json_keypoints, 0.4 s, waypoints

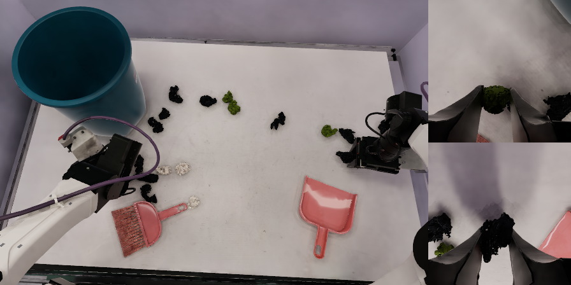R 373 -382 28, -4 -12 -99, -99 17 1, 28. L 297 300 48, 38 58 -72, 75 -65 -13, 31. Camera 147 2 763, 34 1 -94, 4 -100 1
{"right": {"points": [377.6, -367.1, 147.0, 396.9, -386.0, 27.7, 349.7, -377.9, 28.3]}, "left": {"points": [251.5, 229.8, 134.3, 316.3, 283.3, 45.0, 278.6, 316.3, 51.8]}}

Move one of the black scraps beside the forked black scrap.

{"right": {"points": [375.1, -366.4, 195.4, 393.7, -386.2, 76.6, 351.6, -378.4, 76.4]}, "left": {"points": [264.6, 222.7, 150.6, 339.0, 275.1, 69.1, 304.3, 305.3, 69.8]}}
